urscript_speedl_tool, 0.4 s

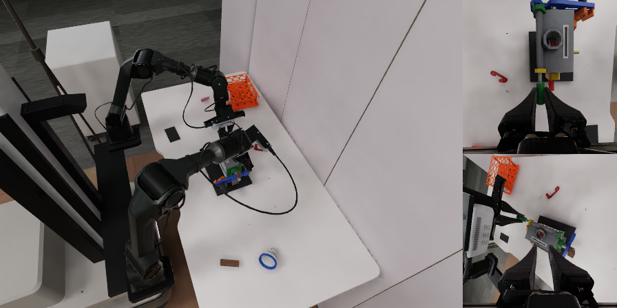R 11 760 622, -5 84 53, 64 44 -63, 21. L -15 828 762, 14 94 -30, -93 2 -38, 14. Camera 959, 0 78 63, 100 0 0

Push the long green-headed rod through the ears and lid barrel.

speedl(in_tool([0.000, 0.000, 0.000, 0.00, 0.00, 0.00]), a=5) # right
rq_move(201) # right
speedl(in_tool([0.029, 0.001, 0.008, 0.00, 0.00, 0.00]), a=5) # left
rq_move(255) # left
